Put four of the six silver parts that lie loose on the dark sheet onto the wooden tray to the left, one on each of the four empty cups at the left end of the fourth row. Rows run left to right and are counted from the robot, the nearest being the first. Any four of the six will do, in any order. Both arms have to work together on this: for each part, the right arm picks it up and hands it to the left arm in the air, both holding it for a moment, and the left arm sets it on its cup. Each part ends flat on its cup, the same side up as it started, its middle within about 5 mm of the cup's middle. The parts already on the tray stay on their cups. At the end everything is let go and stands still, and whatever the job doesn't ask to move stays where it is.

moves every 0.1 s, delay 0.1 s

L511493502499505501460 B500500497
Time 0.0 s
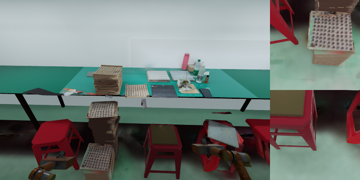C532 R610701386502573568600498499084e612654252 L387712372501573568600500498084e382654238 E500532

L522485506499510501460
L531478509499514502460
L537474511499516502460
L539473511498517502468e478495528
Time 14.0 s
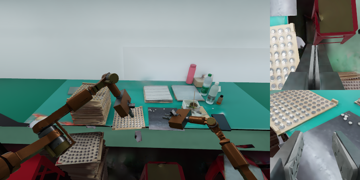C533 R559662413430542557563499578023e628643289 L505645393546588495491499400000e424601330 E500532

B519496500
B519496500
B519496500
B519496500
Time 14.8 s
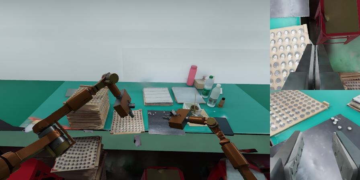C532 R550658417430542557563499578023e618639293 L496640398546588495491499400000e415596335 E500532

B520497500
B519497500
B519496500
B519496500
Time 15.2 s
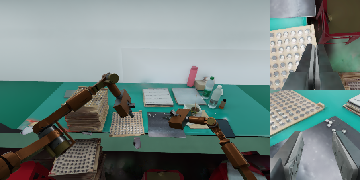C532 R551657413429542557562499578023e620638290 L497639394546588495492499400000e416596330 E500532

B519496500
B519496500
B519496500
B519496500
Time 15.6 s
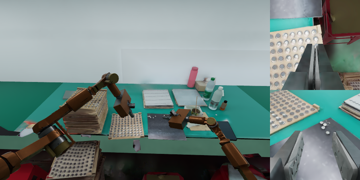C533 R552660416430542557563499578023e620641293 L498642397546588495491499400000e417599333 E500532

B519496500
B519496500
B519496500
B519496500
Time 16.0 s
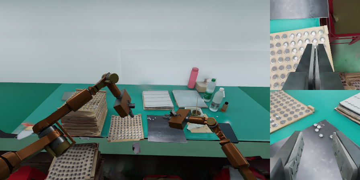C532 R554654417429542557562499578023e623636294 L500637397546588495492499400000e420593334 E500532

B519496500
B519496500
B514497500
B509498500
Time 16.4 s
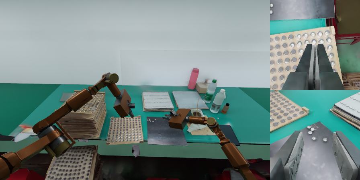C533 R548661414430542557563499578023e616643291 L494644395546588495491499400000e413600332 E500532

B505499500
hold
hold
hold
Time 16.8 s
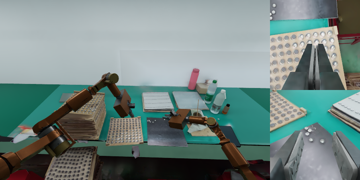C533 R548661414430542557563499578023e616643291 L494644395546588495491499400000e413600332 E500532

hold
R496504501
R492509502
R491510503
R491511503
R491510504500501501500
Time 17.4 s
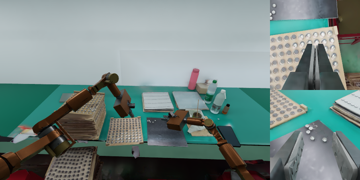C533 R546665415430543557563499578023e614643291 L494644395546588495491499400000e413600332 E500532

R491510503
R492510502
R493509503
R493509504
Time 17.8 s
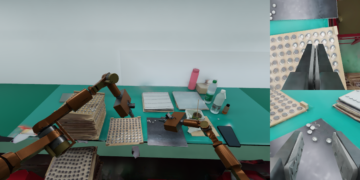C533 R542669416430542558563499577023e611643291 L494644395546588495491499400000e413600332 E500532

R493508503500501500500
R493507503
R494507503
R495506502
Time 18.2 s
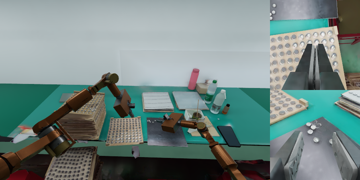C533 R539673418431542558564499577023e607643293 L494644395546588495491499400000e413600332 E500532

R496505502
R496505502
R496505502
R496504501
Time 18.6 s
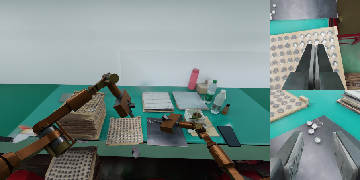C533 R537676419431542558564499577023e605642293 L494644395546588495491499400000e413600332 E500532

R497503501500501500500
R498503502
R498503501
R498502501
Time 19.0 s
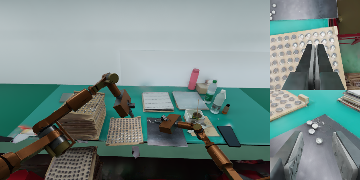C533 R536677419431542559565499576023e604642294 L494644395546588495491499400000e413600332 E500532

R498503502
R498503502
R498503502
R498503502
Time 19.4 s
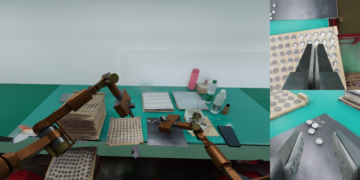C533 R536678420431543559565499576023e603642294 L494644395546588495491499400000e413600332 E500532

R498503502
R498503501
R498503502
R499503502
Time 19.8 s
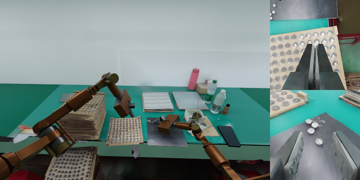C533 R535679421431542559565499576023e602641295 L494644395546588495491499400000e413600332 E500532

hold
hold
hold
hold
R499501501500500500490
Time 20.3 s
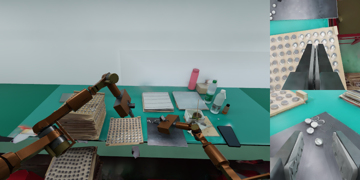C533 R534680421431542559565499576023e601641296 L494644395546588495491499400000e413600332 E500532

R498502502500500500490
R497502502
R497502502
R498502503
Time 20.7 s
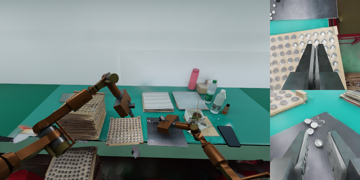C533 R534681422431542559565499576015e601640297 L494644395546588495491499400000e413600332 E500532

R498502503
R497502503
R497502503
R498502503
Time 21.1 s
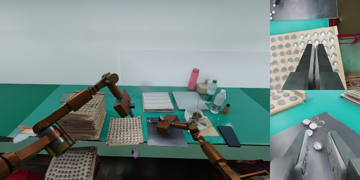C533 R533682423431542559565499576014e599639298 L494644395546588495491499400000e413600332 E500532

R498502502
hold
hold
hold
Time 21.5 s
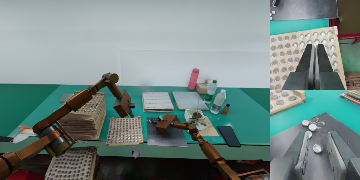C533 R532682424431542559565499576014e598639299 L494644395546588495491499400000e413600332 E500532

hold
R500502500
R499504501
R498504501
R499502501
R500501501
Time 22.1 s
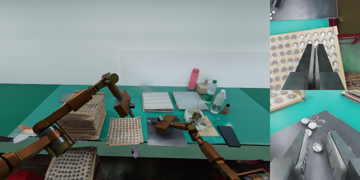C533 R532683424431542559565499576014e598639299 L494644395546588495491499400000e413600332 E500532

R500502500
hold
hold
hold
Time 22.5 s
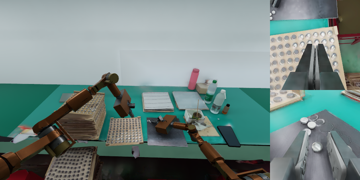C533 R532684424431542559565499576014e598638300 L494644395546588495491499400000e413600332 E500532

hold
R499501500
R499501501
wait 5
R499501500
hold
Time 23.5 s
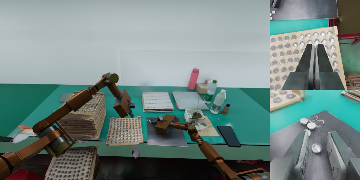C533 R531684425431542559565499576014e597638300 L494644395546588495491499400000e413600332 E500532

hold
hold
hold
R500500500500500500486 L501500500500500500516
R499500500500500500486 L500500500500500500516
